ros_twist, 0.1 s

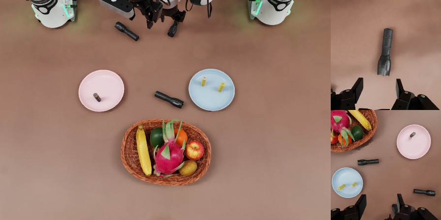R 365 -48 434, -1 0 -100, -50 -87 1, 57. L 117 38 117, -21 6 -98, 28 96 0, 60. Camera 856 33 1050, -33 -2 -94, 0 100 -2

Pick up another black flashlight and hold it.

right_twist: {linear: {x: 0.000, y: 0.000, z: 0.000}, angular: {x: 0.00, y: 0.00, z: 0.00}}
right_gripper: {position: 0.058}
left_twist: {linear: {x: -0.021, y: 0.003, z: -0.026}, angular: {x: 0.00, y: -0.04, z: -0.03}}
left_gripper: {position: 0.060}
